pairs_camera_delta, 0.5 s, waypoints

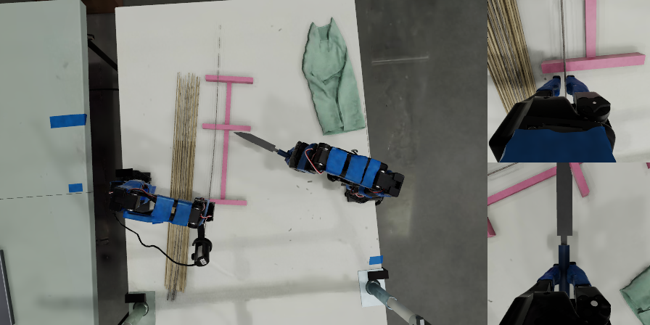R 128 -20 703, -23 -2 97, 43 -90 8, 15. L -101 128 752, 1 5 100, 99 14 -2, 13. Camera 809, 1 -6 -100

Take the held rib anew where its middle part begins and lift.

R: position x=+0 y=+0 z=+0 grip=-15 | L: position x=+4 y=-73 z=+7 rotation rx=+0.1 ry=+0.1 rz=-2.3 grip=+1
